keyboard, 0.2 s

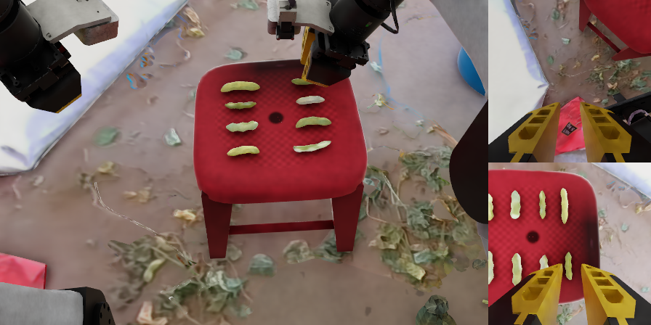R 66 430 437, -47 88 10, 1 -11 99, 25. L -243 349 341, -3 97 24, 66 20 -73, 27. Camera 687, -5 84 54, 100 6 0

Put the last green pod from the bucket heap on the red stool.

R> d19 r14 w1 i2 e2 l4 z2
